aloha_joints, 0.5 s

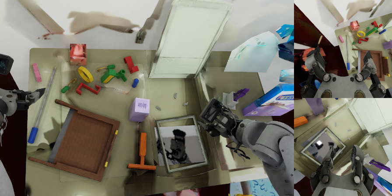R joints -97 -52 87 -123 -67 -29 54, 382 -221 119, 55 36 -75, 75 -61 26, 55. L joints 84 -84 -116 -117 61 -34 -69, 455 344 211, 78 -22 -59, -27 -96 1, 121. Camera 157 193 866, 35 -26 -90, -10 -97 24
[1.461, -1.473, -2.029, -2.035, 1.066, -0.589, -1.203, 1.00, -1.694, -0.900, 1.520, -2.144, -1.171, -0.512, 0.942, 0.45]

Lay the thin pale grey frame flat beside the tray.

[1.461, -1.473, -2.029, -2.035, 1.066, -0.589, -1.203, 1.00, -1.327, -0.879, 1.250, -1.949, -1.046, -0.727, 1.228, 0.20]
